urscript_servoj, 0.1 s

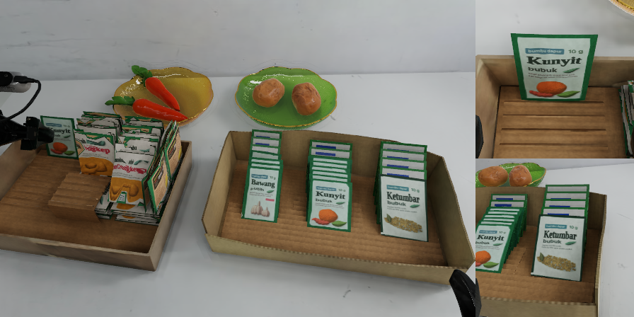R joints 4 -1 2 -1 18 7, 178 -280 140, 96 7 -27, 5 -100 -8, 100. L joints 27 107 -76 -49 34 69, 474 417 125, 67 -12 -73, -16 -99 2, 88. Camera 6 22 530, 70 1 -72, -1 -100 -2
servoj([0.0669, -0.0251, 0.0339, -0.0221, 0.3147, 0.1156]) # right
rq_move(0) # right
servoj([0.4641, 1.8749, -1.3225, -0.8569, 0.5932, 1.1997]) # left
rq_move(30) # left

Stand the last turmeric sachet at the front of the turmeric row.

servoj([0.4237, 1.9939, -1.4088, -0.9253, 0.5344, 1.2429]) # left
rq_move(27) # left
